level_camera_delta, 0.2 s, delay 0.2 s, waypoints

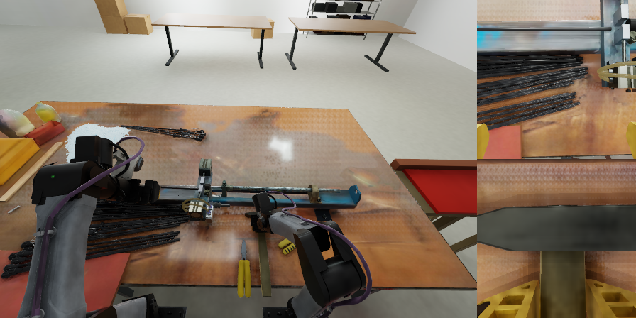R 117 784 371, -2 93 38, 100 2 1, 28. L -288 480 322, 2 87 49, 100 -2 -2, 93. Camera 799, 2 72 70, 100 -3 0

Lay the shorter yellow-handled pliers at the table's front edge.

R504497501501502498539 L500500500
